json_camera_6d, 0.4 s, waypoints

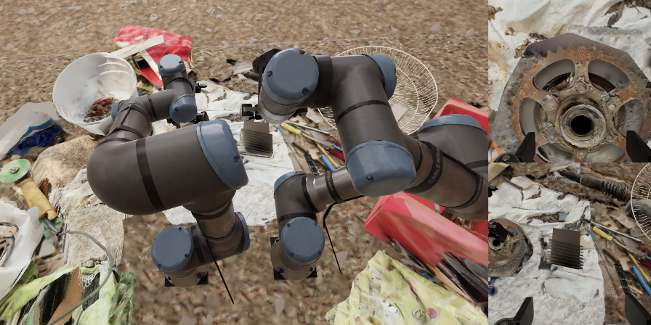R 66 -115 708, 0 3 100, 100 -6 0, 88. L -199 -121 1065, 2 49 87, 99 11 -9, 88. Camera 984, -2 -50 -87
{"right": {"position": [0.066, -0.115, 0.708], "rotation": [-0.060, -0.998, 0.025, 0.998, -0.060, -0.001], "gripper": 0.088}, "left": {"position": [-0.199, -0.121, 1.065], "rotation": [0.134, -0.863, 0.488, 0.991, 0.106, -0.085], "gripper": 0.088}}

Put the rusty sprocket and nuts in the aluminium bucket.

{"right": {"position": [0.066, -0.115, 0.708], "rotation": [-0.060, -0.998, 0.025, 0.998, -0.060, -0.001], "gripper": 0.048}, "left": {"position": [-0.198, -0.118, 1.071], "rotation": [0.133, -0.863, 0.487, 0.991, 0.105, -0.085], "gripper": 0.088}}
